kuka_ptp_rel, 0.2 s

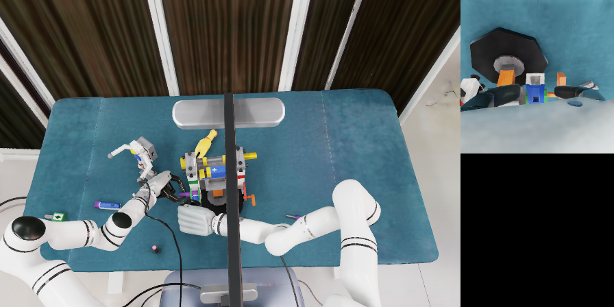R joints 72 -88 18 -103 -51 34 -101, 364 87 163, 46 2 -89, -2 100 1, 39, tips -11 95 125, -26 126 149, -24 69 86, -40 74 74, -55 78 62. L joints -56 -64 -21 -107 -1 34 26, 425 121 159, -15 -73 -67, 96 4 -26, 14, tips -13 98 114, 3 115 148, 10 72 83, 28 75 80, 45 79 71. Camera -43 0 1238, 49 -2 -87, -6 -100 -1

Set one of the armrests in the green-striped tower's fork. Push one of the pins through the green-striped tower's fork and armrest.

R: PTP_REL {A1 2.08, A2 3.20, A3 -0.27, A4 -5.57, A5 5.25, A6 2.72, A7 -2.95}
R: GRIP(45.8)
L: GRIP(0.0)
